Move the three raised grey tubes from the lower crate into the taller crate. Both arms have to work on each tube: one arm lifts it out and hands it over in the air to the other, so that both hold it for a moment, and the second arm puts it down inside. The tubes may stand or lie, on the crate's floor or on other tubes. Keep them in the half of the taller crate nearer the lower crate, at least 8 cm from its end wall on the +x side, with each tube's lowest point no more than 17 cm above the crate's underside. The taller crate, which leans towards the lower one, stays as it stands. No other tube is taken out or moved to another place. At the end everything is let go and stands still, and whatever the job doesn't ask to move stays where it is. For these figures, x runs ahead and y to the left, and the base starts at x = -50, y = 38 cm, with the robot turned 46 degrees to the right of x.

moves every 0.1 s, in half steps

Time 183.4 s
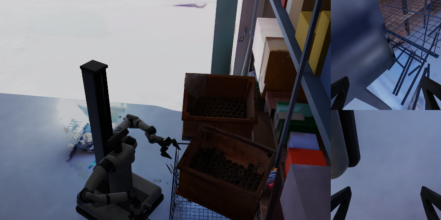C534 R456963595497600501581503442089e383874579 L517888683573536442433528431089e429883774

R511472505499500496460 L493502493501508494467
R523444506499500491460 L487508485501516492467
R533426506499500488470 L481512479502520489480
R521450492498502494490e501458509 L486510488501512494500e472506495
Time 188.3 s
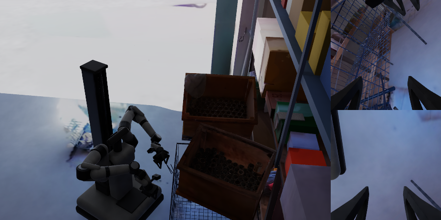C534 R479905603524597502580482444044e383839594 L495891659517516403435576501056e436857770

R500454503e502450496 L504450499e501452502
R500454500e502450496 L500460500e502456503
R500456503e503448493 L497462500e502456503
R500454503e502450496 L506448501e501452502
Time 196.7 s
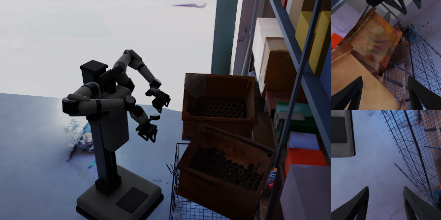C534 R479791603524597502581482444044e383725594 L496777659517516403435576501056e437743770

R500454500e500452497 L496450498e498452501
R502456499e502452496 L493462500e500458503
R498458501e503450493 L493464500e500456503
R498456501e502450496 L500448500e500454503
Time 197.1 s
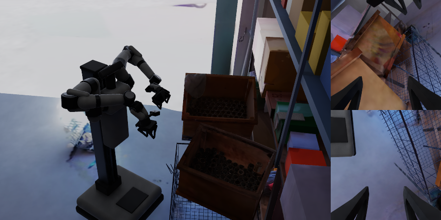C534 R479784603524597502581482444044e383718594 L496770659517516403435576501056e437736770

R500454500e500452497 L496450498e498454501
R502456499e502452496 L494460499e500458503
R498458501e503450493 L493462500e501456504
R500454500e502450496 L500448500e500452503
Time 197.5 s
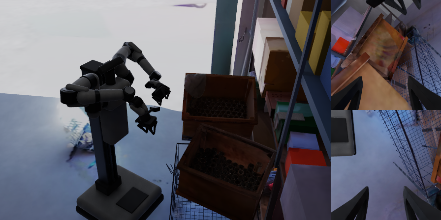C534 R479777603524597502581482444044e383711594 L495763659517516403436576501056e437729770

R500454500e502452499 L497450500e498452501
R502456499e502452496 L494460499e498456501
R500456503e504450495 L493462500e500456503
R500456503e502450496 L500448500e500452503
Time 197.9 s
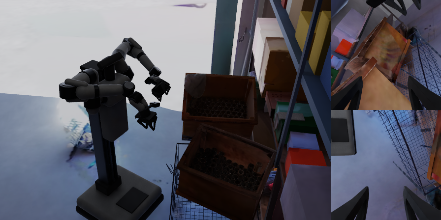C534 R479770603524597502581482444044e383704594 L495756659517516403435576502056e437722770

R500454500e500452497 L497452500e498454501
R502456499e502454499 L497456500e497454500
R502458499e500454497 L494462499e498458501
R500456500e502450496 L493462500e500456503
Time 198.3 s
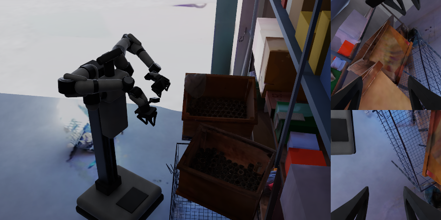C534 R479763603524597502581481444044e383697594 L495750659517516403435576501056e437715770

R500454500e502452496 L500450500e500454503
R500454500e500452497 L498454501e498454501
R500456500e502452496 L496460501e500458503
R501456502e504450495 L493462500e500456503
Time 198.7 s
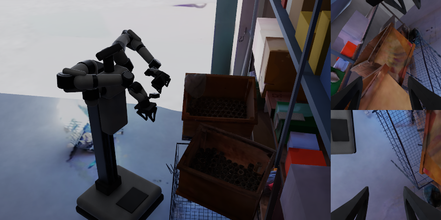C534 R479756603524597502581481444044e383690594 L495743659517516403435576501056e436708770

R501456502e502450496 L499448498e500452503
R501456502e500452497 L497452500e498454501
R501456502e500454497 L498456501e498454501
R501456502e500454497 L498456501e498454501
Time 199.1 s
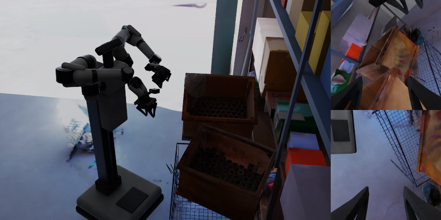C534 R479749603524597502581481444044e383683594 L496734659518516403436577501056e437701770

R500456503e500454497 L494462499e500458503
R500456503e501450494 L492462499e500458503
R498456501e502450496 L500448500e500452503
R500456500e500452497 L498452501e498452501
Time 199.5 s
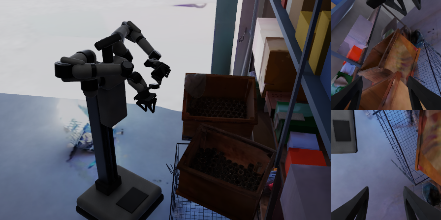C534 R479742603524597502581482444044e383676594 L495728659517516403436577502056e437694770

R500456500e500454497 L498456501e497454500
R502456499e500454497 L494462499e500458503
R500458500e504450495 L492460499e500458503
R500454500e502450496 L500448500e500452503
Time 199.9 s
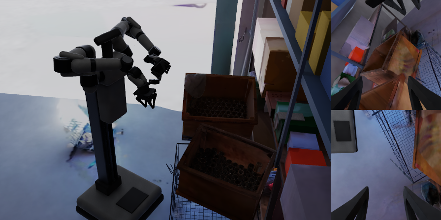C534 R479735603524597502581482444044e383669594 L495721659516516403435576502056e437688770

R500462500e500462497 L498460501e498462501
R500480500e500478497 L498478501e497476500
R500492500e502488499 L498492501e498490501
Re502492499 L494498499e498498501
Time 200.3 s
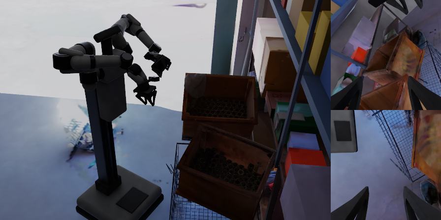C534 R479732603524597502581481444044e383666594 L496718659517516403436577502056e437684770

Re500494497 L494498499e498498501
Re500496497 L494500499e498498501
L496500501
L496498501
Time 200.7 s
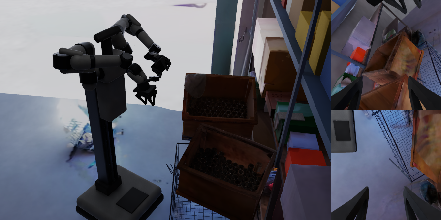C534 R479732603524597502581481444044e383665594 L495718659517517403435576502056e437684770

L497496500
L500496500
L499496498
L497496500
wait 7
B505500499
B510500498
B514500498
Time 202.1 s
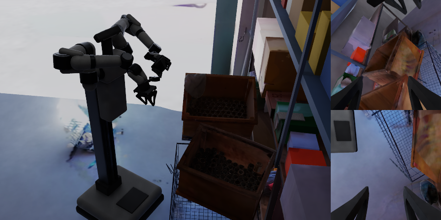C534 R480732602524597502581481444044e383665594 L496718659517516403435576502056e437684769

B518500498
B518500498
B519500498
B519500498
